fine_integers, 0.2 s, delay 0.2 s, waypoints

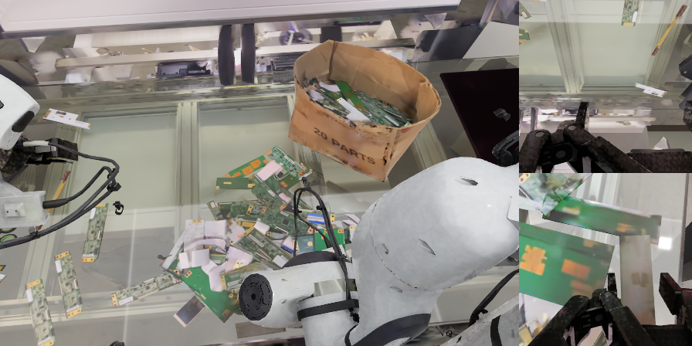R 167 -141 35, 14 -52 -85, -98 -17 -6, 46. L 350 362 388, 47 1 -88, -2 100 0, 88. Camera -68 42 950, 54 -5 -84, -9 -100 0
16708,-14102,3490,20913,-17851,6565,4588,35006,36205,38805,-265,26551,21,8780

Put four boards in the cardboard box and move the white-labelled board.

16890,-14319,2890,20927,-17907,6505,4582,35007,36205,38805,-265,26551,21,8780
